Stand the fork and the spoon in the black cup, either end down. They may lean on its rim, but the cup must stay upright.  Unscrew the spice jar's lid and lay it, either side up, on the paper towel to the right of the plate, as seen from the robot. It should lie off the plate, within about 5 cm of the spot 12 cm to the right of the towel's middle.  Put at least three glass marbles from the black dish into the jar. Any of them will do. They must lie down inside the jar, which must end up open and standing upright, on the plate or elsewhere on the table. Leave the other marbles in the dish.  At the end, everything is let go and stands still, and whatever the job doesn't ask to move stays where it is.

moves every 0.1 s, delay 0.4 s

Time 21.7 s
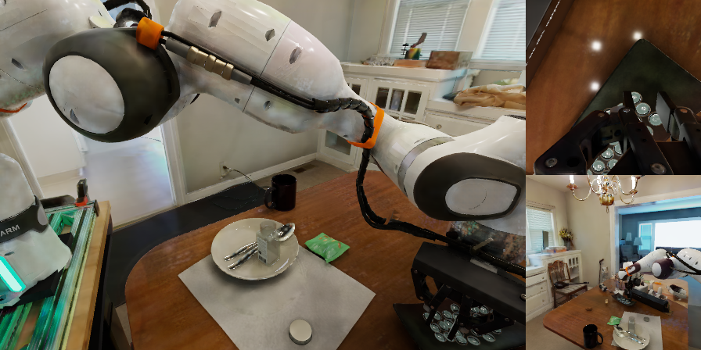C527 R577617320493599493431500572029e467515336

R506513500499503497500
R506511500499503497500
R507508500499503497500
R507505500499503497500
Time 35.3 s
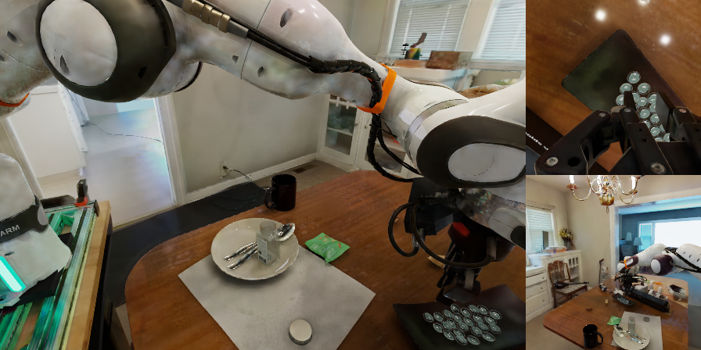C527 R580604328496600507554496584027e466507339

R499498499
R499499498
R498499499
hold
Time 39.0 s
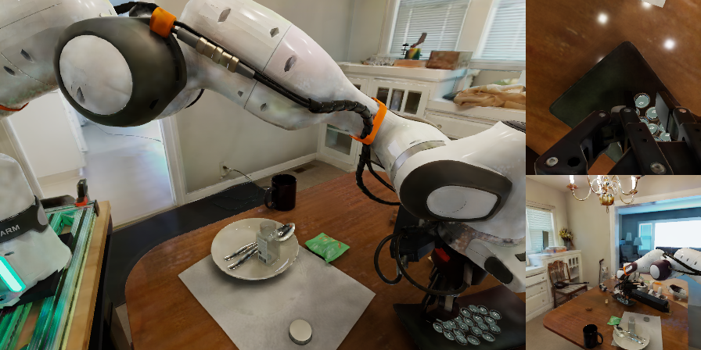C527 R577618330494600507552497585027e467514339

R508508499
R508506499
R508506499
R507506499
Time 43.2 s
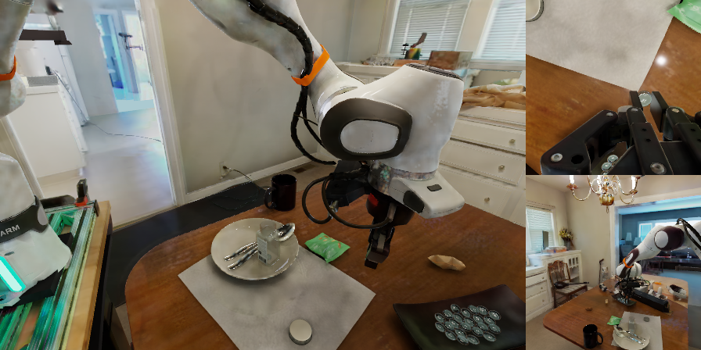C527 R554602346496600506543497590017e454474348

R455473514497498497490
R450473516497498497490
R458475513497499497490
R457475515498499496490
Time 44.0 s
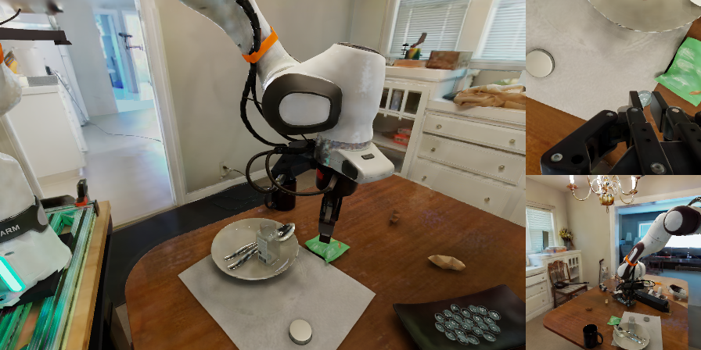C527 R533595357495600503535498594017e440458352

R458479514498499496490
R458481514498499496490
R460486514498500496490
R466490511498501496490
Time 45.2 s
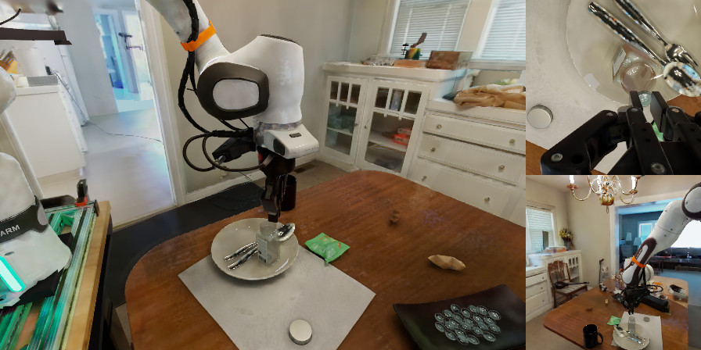C527 R508593369497600501528500596017e424447354

R495501502499502497490
R497499501499502497490
R497497500500502497490
R498495500500503497490
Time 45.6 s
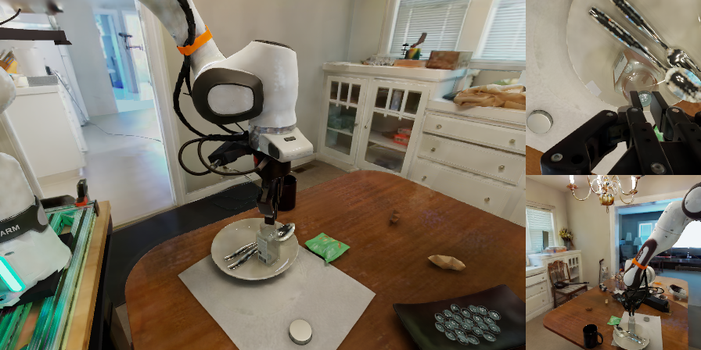C527 R506595370497600500528500596017e425447354

R498494500500503497490
R499493500500503497490
R499493500500503498490
R498493500
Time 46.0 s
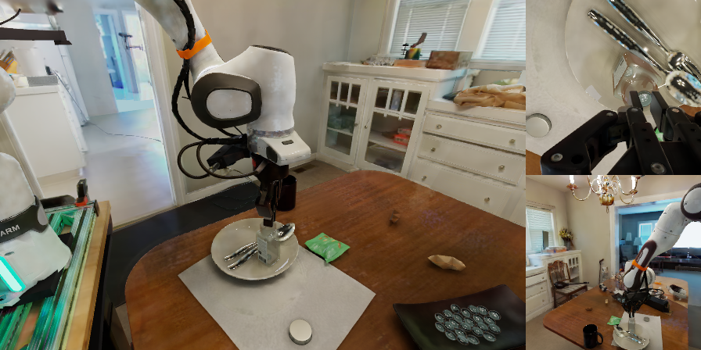C527 R505596370498600500528500596017e425448355

R497493500
R497494500
R497495500
R498497499
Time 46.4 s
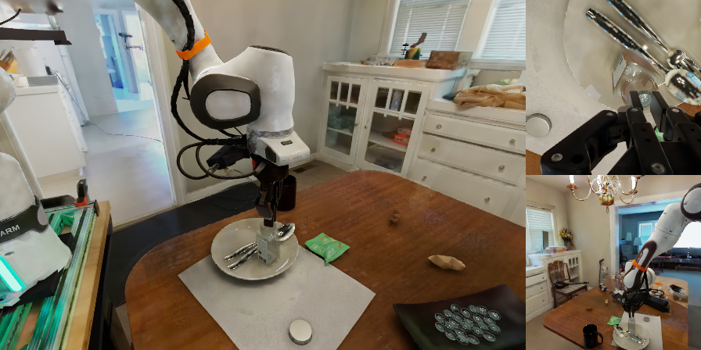C527 R506596370499600501530500595017e425448355

hold
hold
hold
R501502499
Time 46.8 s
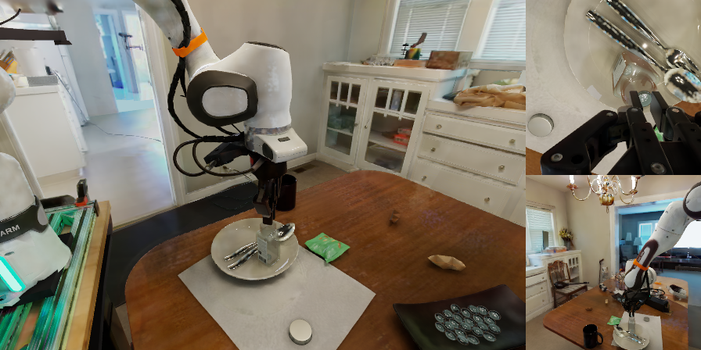C527 R505595370500600501531500595017e424447354

R501502499
R501502499
R501502499
R501502499
R501502499
R501502499
R501502499
R501501500
R502501500
R502500500
R502500500
R502500500
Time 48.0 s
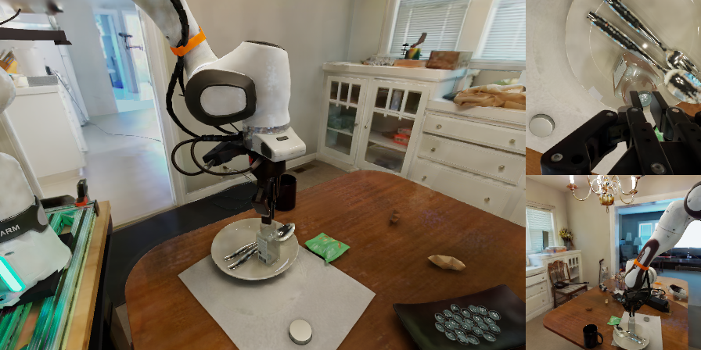C527 R504594370500600500531500595017e423447354

R502500501500499499514
R502500501500499500510
R502500501500499500510
hold
R513496493
R524491486
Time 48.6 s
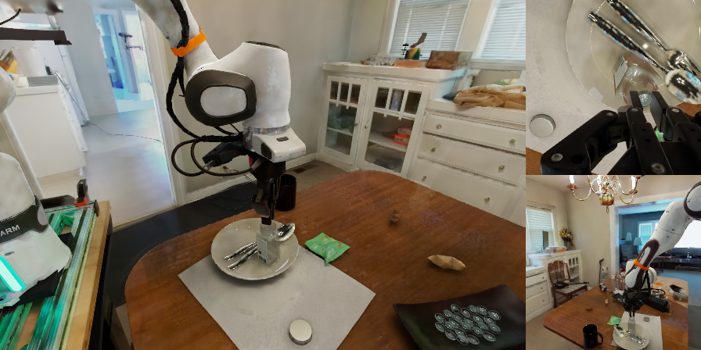C527 R504595370499600500531500595020e423447354

R531488481500498500500
R536492477
R538497475500497502500
R540502475500496502500
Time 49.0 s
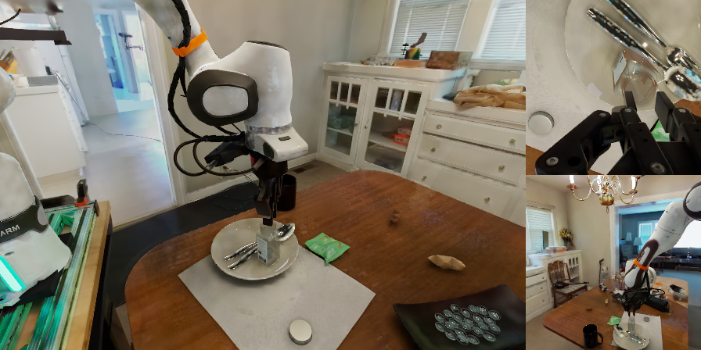C527 R508594369501600500530500595026e424447354

R530505482500497502500
R531507483501497502500
R532509483501496503500
R537509481501496503500
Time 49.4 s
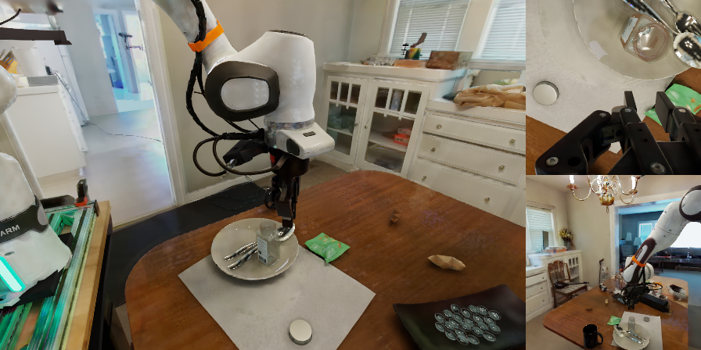C527 R517591363502600499528500596026e427449353

R531507484502497502500
R534508483502497502500
R535508483502496502500
R539508481502496502500
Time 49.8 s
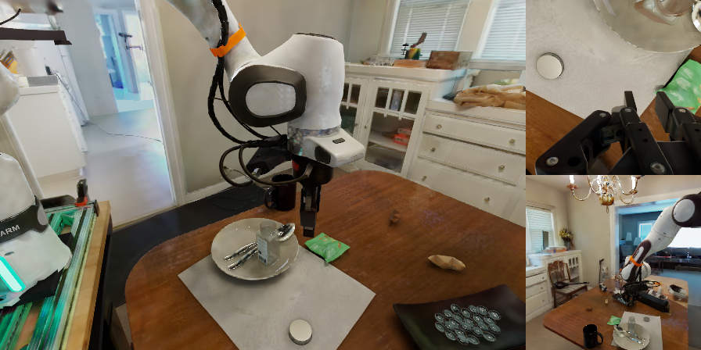C527 R527592357502600498525501597026e434453352

R532507486503497502500
R534508485503497502500
R536509485503497502500
R540509483503496502500
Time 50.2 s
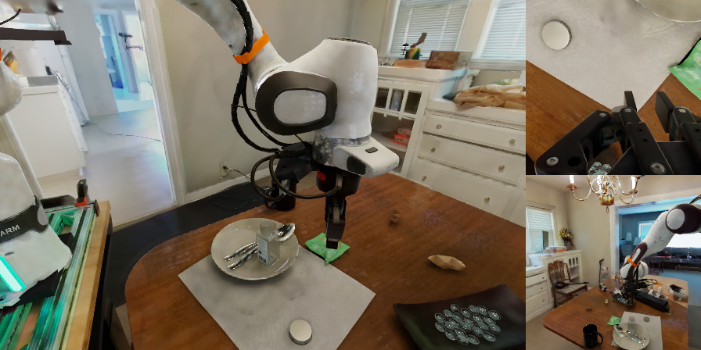C527 R537594350502600497521502598026e440458351

R534508487503497502500
R535509486504497502500
R537510486504496502500
R541510484504496502500
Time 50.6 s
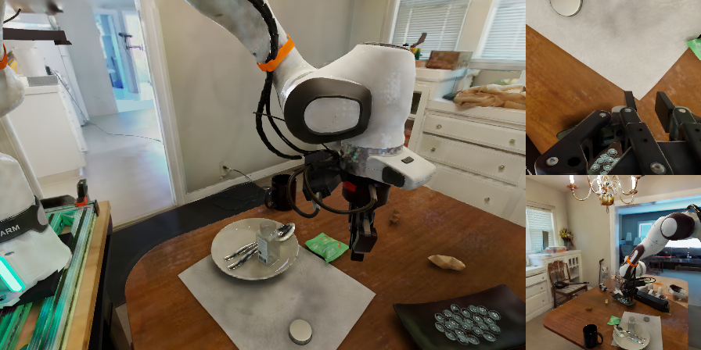C527 R547596344502600497518503598026e447465349

R535508488504497502500
R537510488504497501500
R537511489504497501500
R537511489505497501500
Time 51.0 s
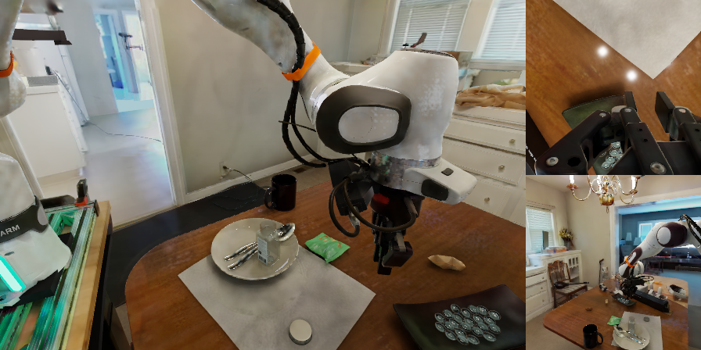C527 R559598336501600496513504599026e454473346

R532510491505497501500
R528510493505498501500
R523510495505499501500
R520509498505499501500
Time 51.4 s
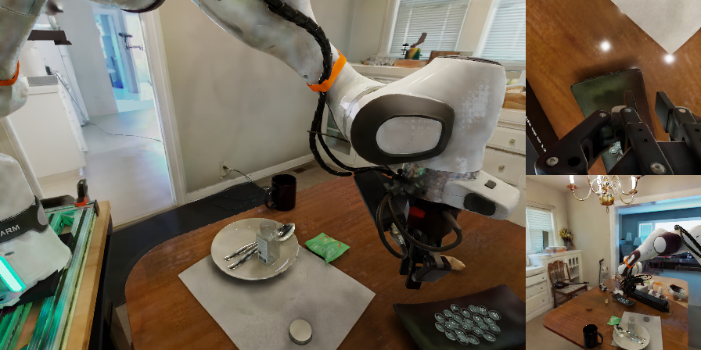C527 R568600331501600496510504599026e459483344

R517508499505500501500
R514506500505500501500
R512505501505500501500
R511505501505500500500
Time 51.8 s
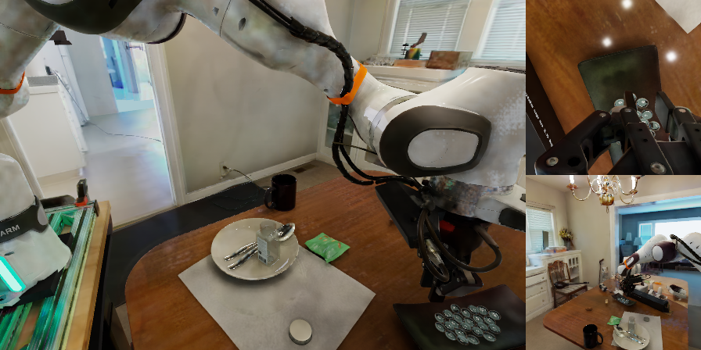C527 R575603327500600496509504600026e463492342

R510504501505500500500
R509504501505500501500
R506503502505500501500
R504502504505500501500
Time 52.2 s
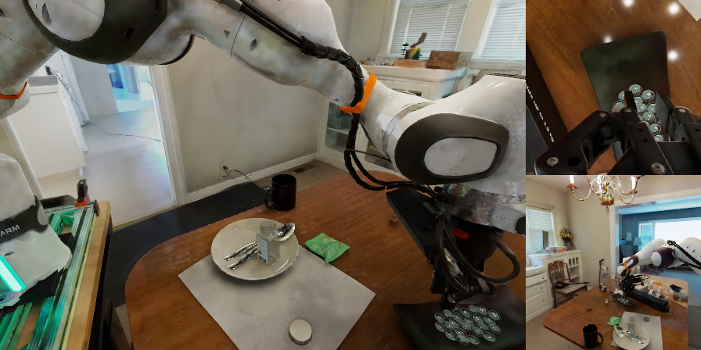C527 R579604326500600496508504600026e465498341

R502501505505500501500
R500500505505500501500
R499500505505500501500
R499500505505500501500
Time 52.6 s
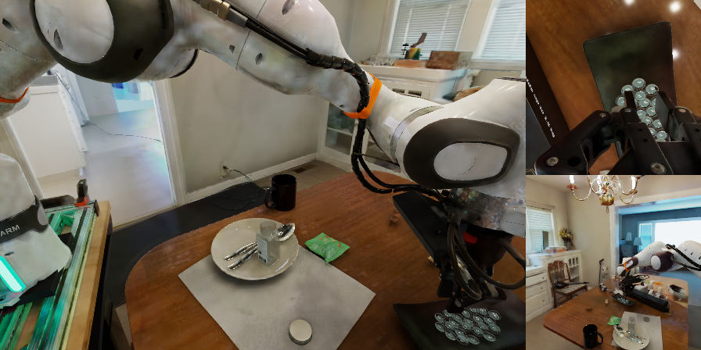C527 R581605325500600496508504600026e466502340

R499500503504500500500
hold
hold
hold
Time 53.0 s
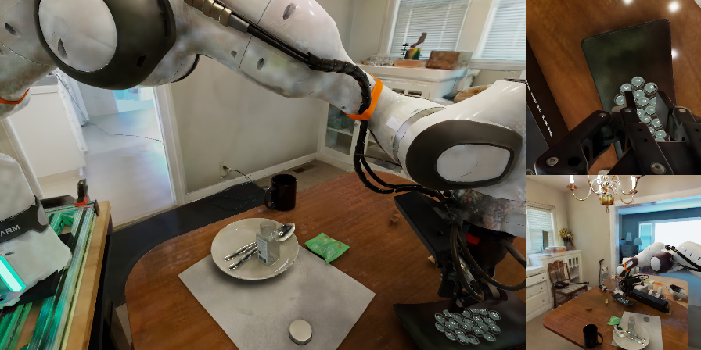C527 R581605325500600497508503600026e466503340

hold
hold
hold
hold
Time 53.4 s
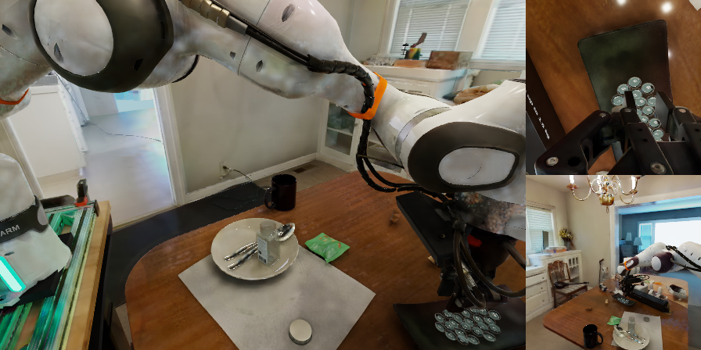C527 R581605326500600500508500600026e466504339

hold
R499515499500498500500
R499527499500496500500
R500529499500496500500
R503531499500496499500
R506527498500496498500
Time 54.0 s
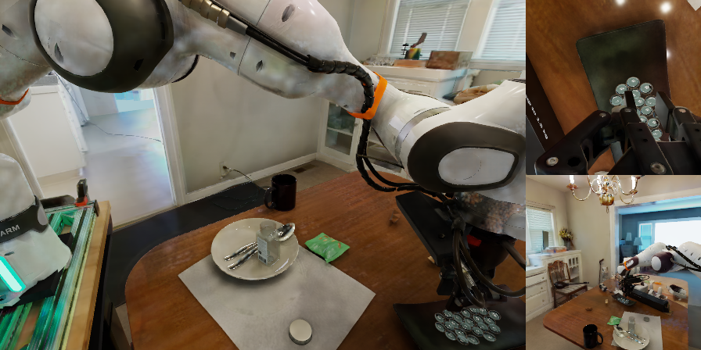C527 R581605326500600500508500600026e466504339

R508523498501497498500
R509515498501498498500
R509512497
R509510497
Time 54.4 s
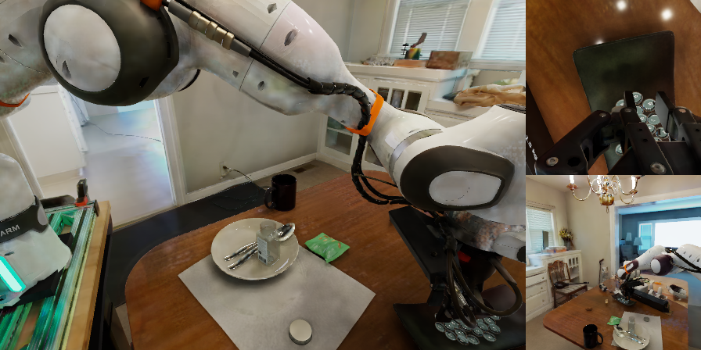C527 R579614326498600500504500600026e467508339

R508509498
R507509499
R506510499
R506509499
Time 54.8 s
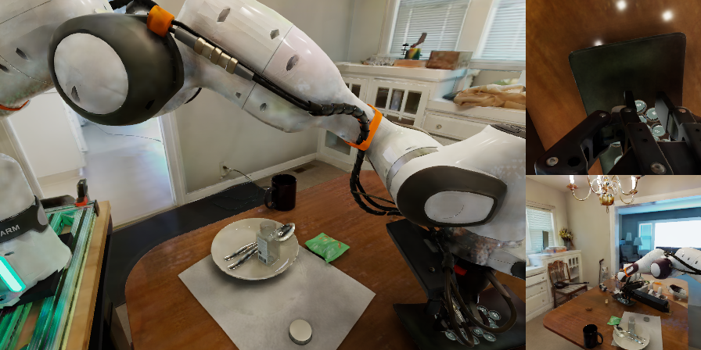C527 R579619326498600501502499600026e467512338

R508507499
R510504499
R508504499
R506504499
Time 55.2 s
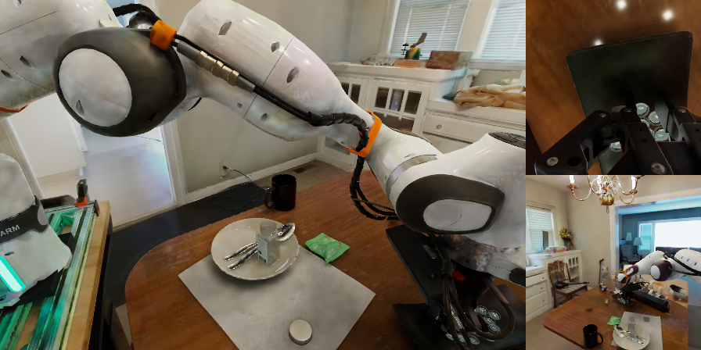C527 R580622326498600501502499600026e467515338

R503503499
R502503499
R501503499
R501503499
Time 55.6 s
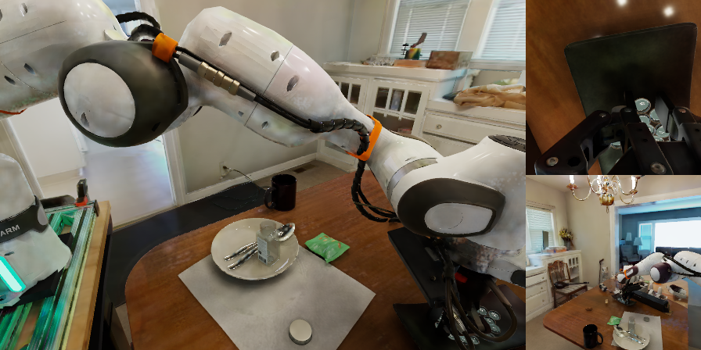C527 R581622326500600501502499600026e467518338

R500503499
R500503499
R500503499
R499503499
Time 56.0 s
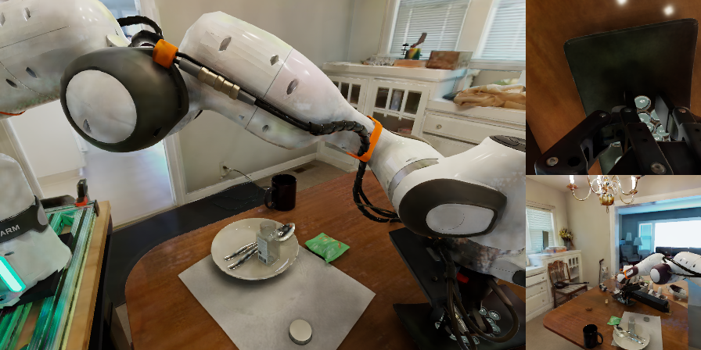C527 R582622326500600501502499600026e467519338

R499503499
R499503499
R498503499
R498503499
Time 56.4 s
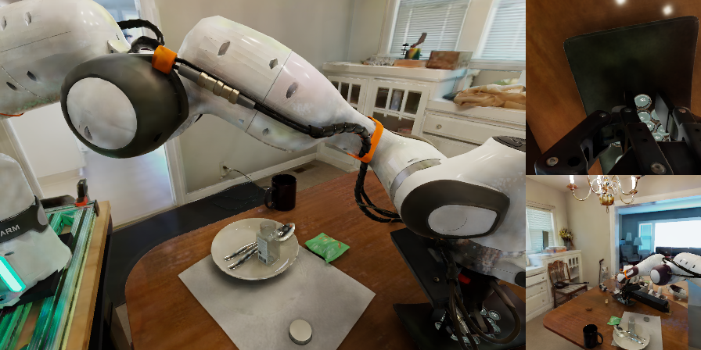C527 R582622326500600501502499600026e467521338

R498503499499499500473
R498503499499499500473
R498503499499499500476
R498503500499499500483
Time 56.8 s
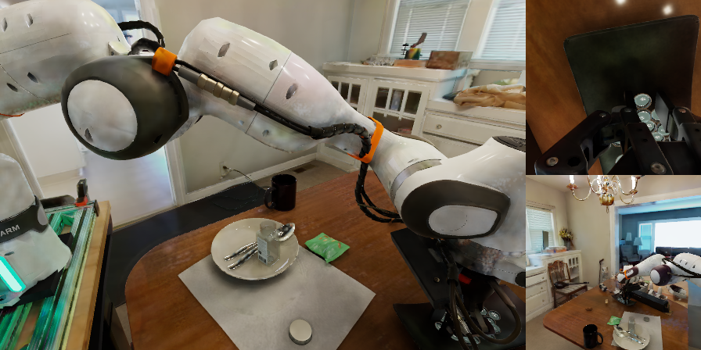C527 R582622326500600501502499600026e467521338

R498503500499500500483
R498503500499500500483
R498499500
R497495500
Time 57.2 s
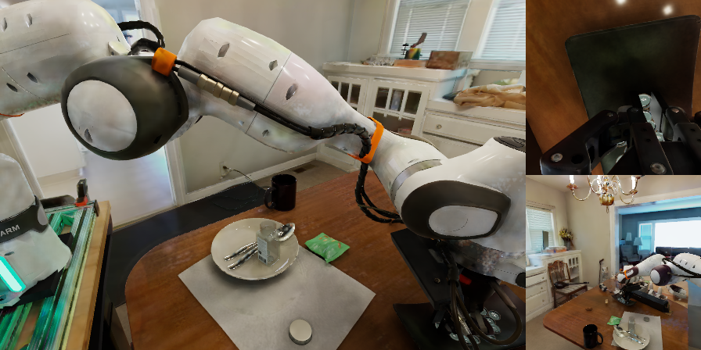C527 R582622326500600501501499600016e467520337

R496486500
R495477500
R491459502499499500490
R488441504
R476440511499495500490
R463446518499492501490
R451458524499490501490
R443467527499489501490
R439472526498489501490
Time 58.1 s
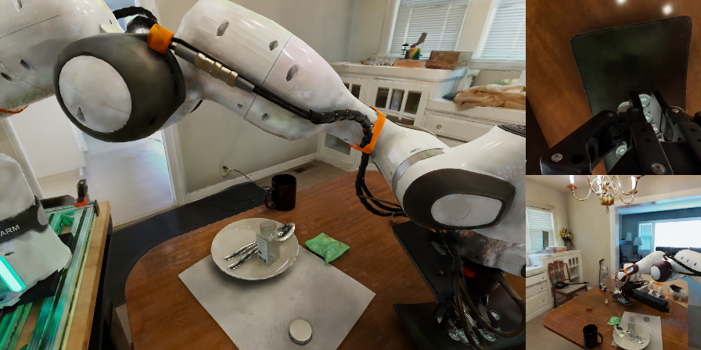C527 R582616326501600501501499600016e467514338

R437472525498488501490
R446474518498491500490
R447472517498491500490
R448472517498490499490
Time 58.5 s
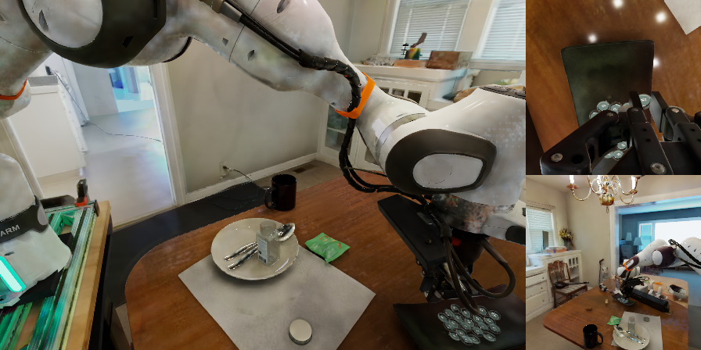C527 R575608332500600502492498600016e464495340

R446471519498489498490
R454474516498491498490
R453473517498491498490
R452473517498491498490
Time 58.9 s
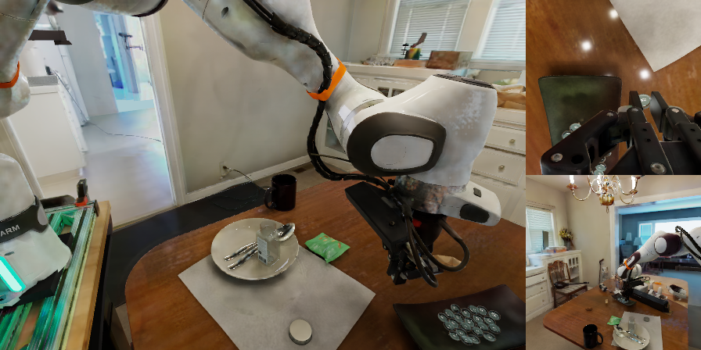C527 R563605339498600502482498598016e458481342

R449472519499490498490
R456474514499492498490
R455473515498491498490
R454473515498491497490
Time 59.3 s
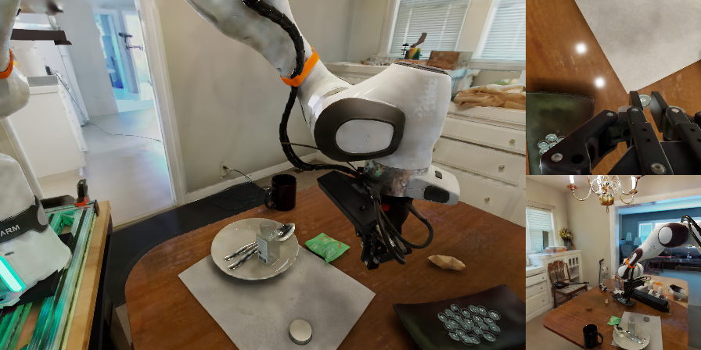C527 R552601345498600502472498596016e452471344

R451473518498490497490
R458475514499492497490
R457474514499491497490
R456474515499491497490
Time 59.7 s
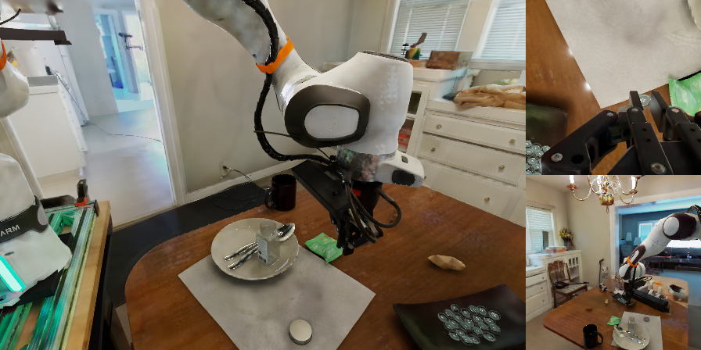C527 R541598351497600502464497593016e446464346

R452474517498490497490
R459476513498492496490
R458477514498491496490
R457478515499491496490
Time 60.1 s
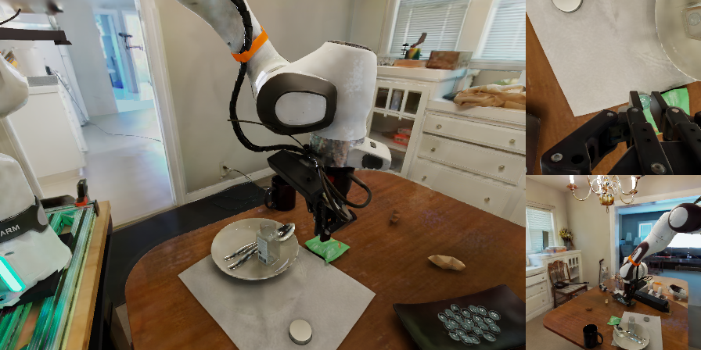C527 R531595357497600502455497589016e439457347

R457479514499491497490
R460485513499492497490
R465489510499493496490
R470493508499495496490
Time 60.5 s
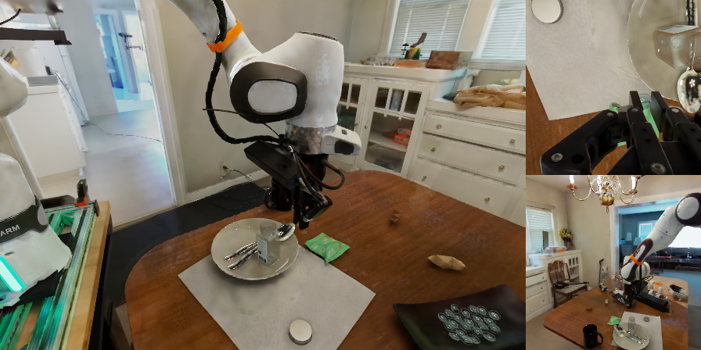C527 R521592363497600501447498585016e432451349

R478493503499497496490
R484496501499498496490
R489497499499499496490
R492498498499499496490
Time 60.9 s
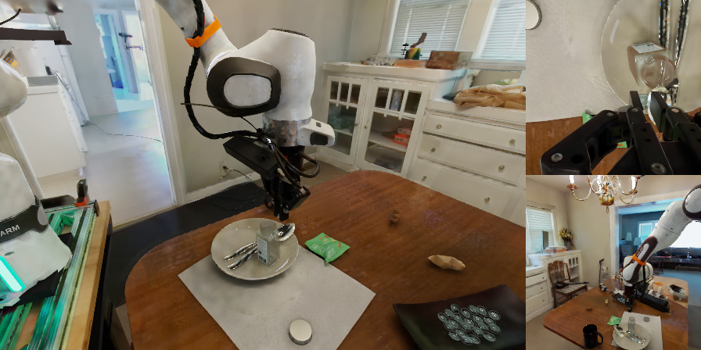C527 R511591369497600501440497580016e426448350

R493499498499500497490
R494500499499500497490
R495501499500500497490
R496502500500500497490
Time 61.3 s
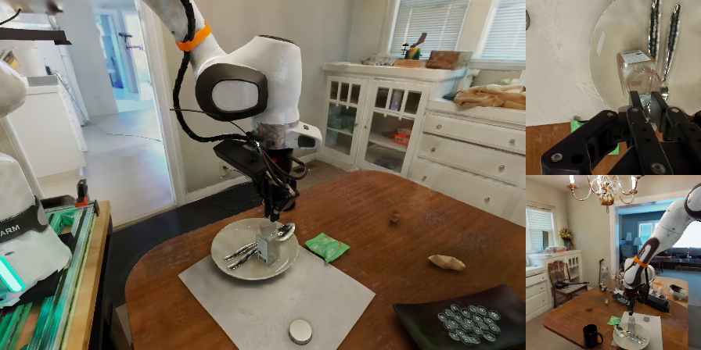C527 R506593370497600500438498579016e425447351

R497500500500500497490
R498498499499500497490
R499495499499500497490
R500494499499501497490
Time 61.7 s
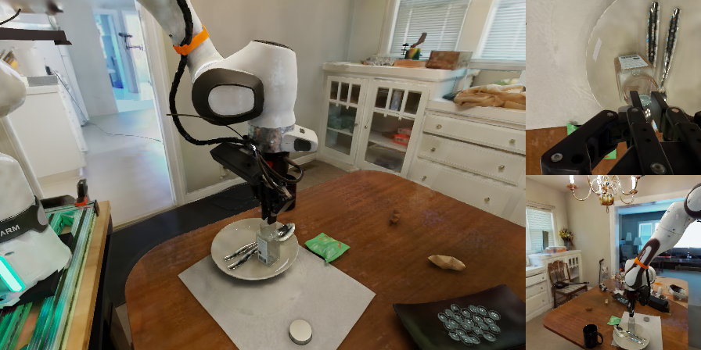C527 R505595370497600500438498578016e425447351

R500493499500501497490
R500493498500501497490
R499494498499501497490
R498494498
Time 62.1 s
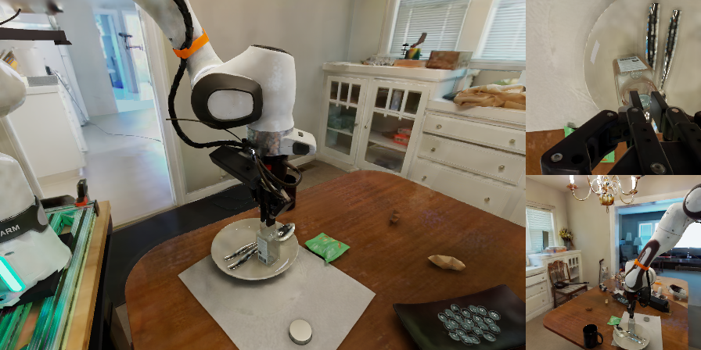C527 R504596370497600500437498578016e426448351

R497494498
R498494498
R499496498
R499498498
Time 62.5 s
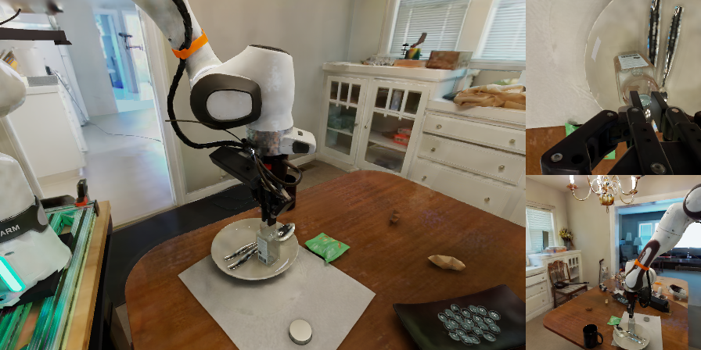C527 R505596371499600500437499578016e425448351

R500501499
hold
R501502501
R501502501
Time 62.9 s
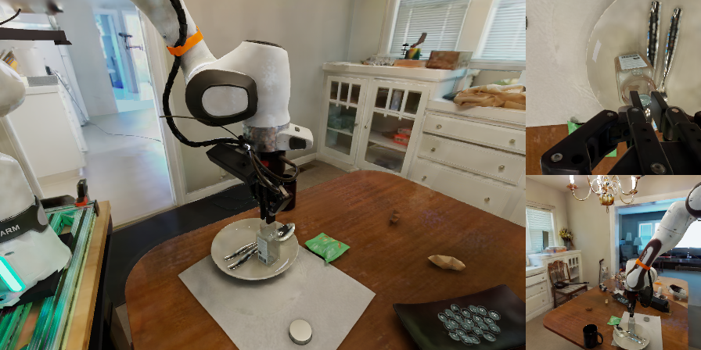C527 R504594370500600500438500578016e423447351

R501502501
R501502501
R501502500
R501502500
R501502500
R501502500
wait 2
R502500500
R502500500
R503499500
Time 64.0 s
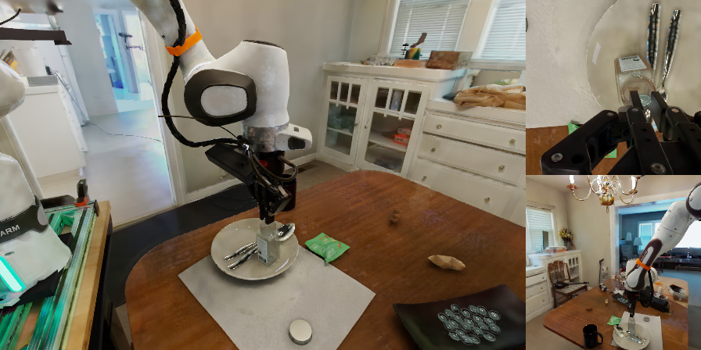C527 R504594370500600499438500578016e423446351

R502500500501500500514
R502500500501500500511
R501500500500500500511
hold
R488494497
